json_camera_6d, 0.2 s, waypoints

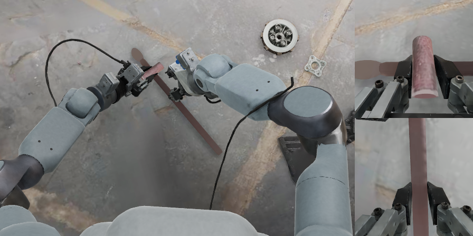R -14 -69 1471, -36 16 92, 74 -55 39, 20. L -77 -144 1466, 61 -39 69, 64 75 -15, 26. Camera 1442, 0 -20 -98
{"right": {"position": [-0.014, -0.069, 1.471], "rotation": [-0.561, -0.824, -0.082, 0.744, -0.545, 0.386], "gripper": 0.020}, "left": {"position": [-0.077, -0.144, 1.466], "rotation": [0.464, -0.532, -0.708, 0.641, 0.753, -0.146], "gripper": 0.026}}

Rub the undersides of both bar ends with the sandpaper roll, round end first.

{"right": {"position": [-0.013, -0.069, 1.473], "rotation": [-0.562, -0.823, -0.079, 0.746, -0.546, 0.380], "gripper": 0.000}, "left": {"position": [-0.070, -0.123, 1.473], "rotation": [0.474, -0.542, -0.694, 0.632, 0.758, -0.160], "gripper": 0.000}}
